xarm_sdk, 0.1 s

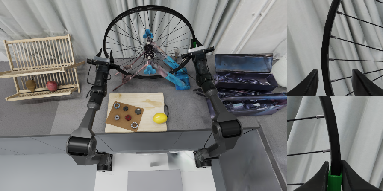R 518 -234 367, 97 9 24, 1 -95 30, 15. L 473 232 354, 97 -11 21, -4 -95 -31, 42. Camera -125 47 904, 51 0 -86, -3 -100 -2
right.set_servo_cartesian([517.7, -233.7, 366.6, 51.2, -67.0, 131.6])
right.set_gripper_position(125)
left.set_servo_cartesian([472.6, 232.2, 354.2, -55.4, -68.1, -128.9])
left.set_gripper_position(356)

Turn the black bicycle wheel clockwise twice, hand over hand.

right.set_servo_cartesian([520.4, -246.4, 295.9, 0.2, -75.0, 180.7])
right.set_gripper_position(0)
left.set_servo_cartesian([482.4, 243.8, 280.8, 7.1, -76.0, -189.9])
